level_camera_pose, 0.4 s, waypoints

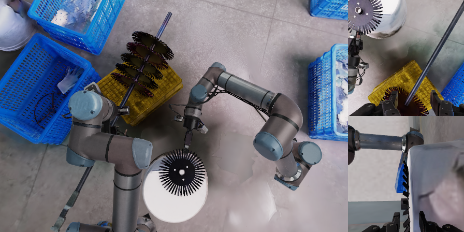R 56 1243 30, -21 -1 -98, 1 100 -1, 33. L -220 917 166, 2 99 12, -100 2 -5, 55. Camera 1463, 0 99 16, 100 0 0
R514811258479499402501600499033 L445729291502599512400502495055

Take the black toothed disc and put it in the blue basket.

R514810256479499402500600499000
